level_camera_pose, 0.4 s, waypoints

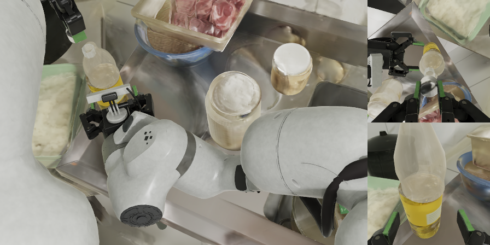R -240 787 538, -29 30 91, 96 2 29, 91. L -264 587 551, 0 100 0, -52 0 86, 30. Camera 891, -9 86 50, 99 11 0
R440697384471530591596502529091 L434647388500600500448500586030

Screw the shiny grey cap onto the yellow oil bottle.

R436700390472531591596500530091 L434647388500600500449500586009
